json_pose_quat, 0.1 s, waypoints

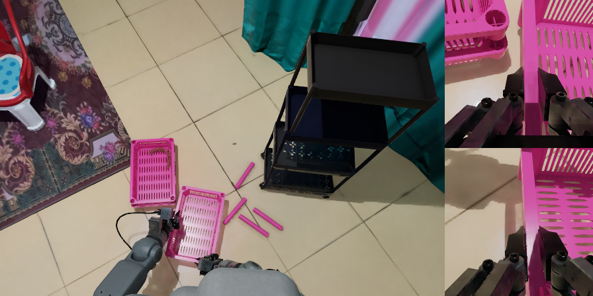R 203 133 77, 21 66 -72, 98 -12 18, 12. L 399 232 78, 67 -21 -72, -12 -98 17, 12. Camera 68 50 1516, 41 1 -91, 6 -100 2
{"right": {"position": [0.203, 0.133, 0.077], "rotation": [0.178, -0.672, -0.639, -0.329], "gripper": 0.012}, "left": {"position": [0.399, 0.232, 0.078], "rotation": [0.103, 0.926, -0.025, 0.363], "gripper": 0.012}}

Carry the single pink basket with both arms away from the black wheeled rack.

{"right": {"position": [0.202, 0.135, 0.059], "rotation": [0.181, -0.672, -0.639, -0.328], "gripper": 0.000}, "left": {"position": [0.398, 0.234, 0.059], "rotation": [0.101, 0.927, -0.024, 0.360], "gripper": 0.000}}
